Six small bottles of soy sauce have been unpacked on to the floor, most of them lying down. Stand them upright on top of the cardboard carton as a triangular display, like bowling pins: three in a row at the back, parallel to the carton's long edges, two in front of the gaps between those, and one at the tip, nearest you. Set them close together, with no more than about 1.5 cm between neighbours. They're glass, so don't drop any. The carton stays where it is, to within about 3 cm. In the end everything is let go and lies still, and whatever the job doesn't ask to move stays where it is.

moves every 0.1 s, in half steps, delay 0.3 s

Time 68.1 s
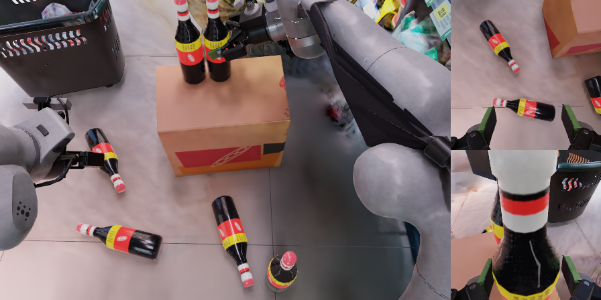C559 R487652430409539514515498599087e574607306 L418654341503589546600498497088e430608192

R508516497
R508506499
R504500501
hold
R516490497
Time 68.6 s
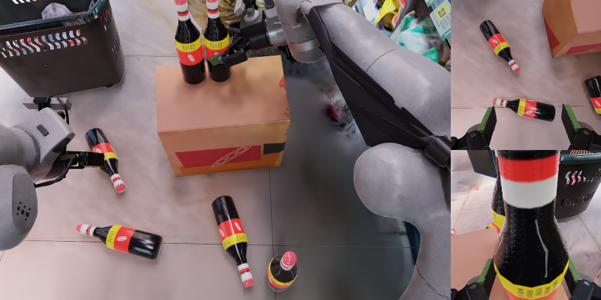C559 R488656429409540513515501599087e574607306 L418654341503589546600498497088e430608192

R531484494
R562470485501496496500
R586460472501494494500
R615454449499484486500
R629452428500476476500
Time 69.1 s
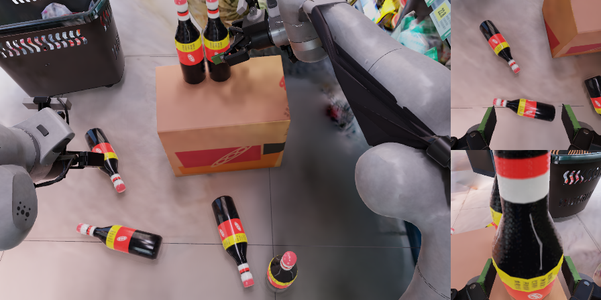C559 R491654430409540513515501599087e575606305 L418654341503589546600498497088e430608192

R616468408500466465500
R592480400500458457500
R557502398502454455500
R531516403504450455500
R514532406508450456500
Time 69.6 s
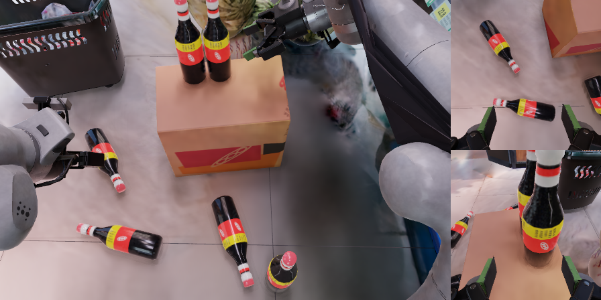C559 R513646418414551499499500600087e581601300 L418654341503589546600498497088e430608192

R503542406512446455500
R493554402517446458500
R486558397519444458500
R480568390522444462500
R479576382522442464500
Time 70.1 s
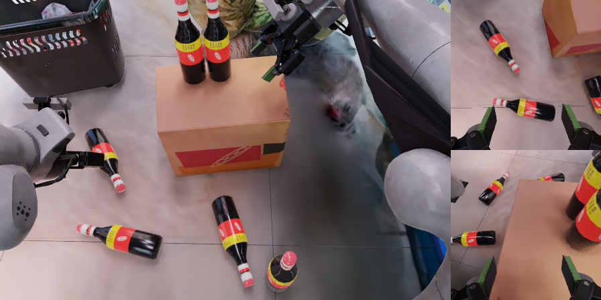C559 R517651399434572477467501594087e579597295 L418654341503589546600498497088e430608192

R478586378525442467500
R476592380527442469500
R475600383530442472500
R475604385532440474500
R478606388533438478500
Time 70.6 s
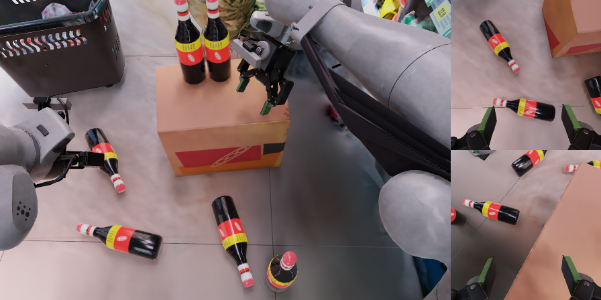C559 R511664378461585466436501577087e574592288 L418654341503589546600498497088e430608192

R478606390533438480500
R482606398534436484500
R482604402534436486500
R484602409534434488500
R485600415535434490500
